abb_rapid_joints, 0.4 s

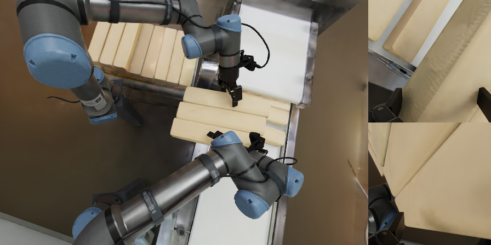R joints -65 -113 -79 -99 132 -21, 499 -28 272, -52 49 -70, 39 -59 -70, 88. L joints -77 -100 -100 -67 52 -5, 600 138 258, 17 -59 -79, 22 -76 62, 88. Camera 343 -76 969, 7 19 -98, 99 -9 6
T_ROB_R: MoveAbsJ [-65.2,-112.8,-78.8,-99.4,131.9,-21.3], vmax, fine, tool0;
T_ROB_R: g_MoveTo 87.5;
T_ROB_L: MoveAbsJ [-77.3,-99.8,-100.4,-67.4,52.2,-5.0], vmax, fine, tool0;
T_ROB_L: g_MoveTo 87.6;

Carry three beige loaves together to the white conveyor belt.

T_ROB_R: MoveAbsJ [-67.1,-114.1,-77.6,-100.4,131.4,-23.9], vmax, fine, tool0;
T_ROB_R: g_MoveTo 87.1;
T_ROB_L: MoveAbsJ [-79.8,-102.1,-99.4,-64.2,52.1,-8.0], vmax, fine, tool0;
